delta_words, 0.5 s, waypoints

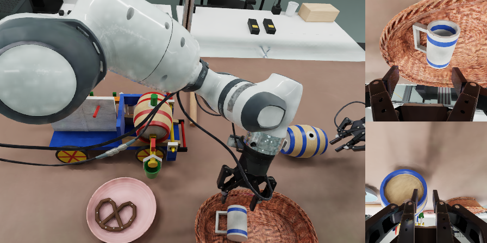R 626 653 511, -63 76 -16, 24 0 -97, 26. L 213 620 261, -17 86 -48, 98 12 -13, 74. Camera 745, 8 75 66, 99 -10 0

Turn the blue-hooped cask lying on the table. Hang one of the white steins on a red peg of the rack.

R up 2 tipaway 0 close 1 L right 22 down 34 near 10 cw 1 tipleft 1 open 1
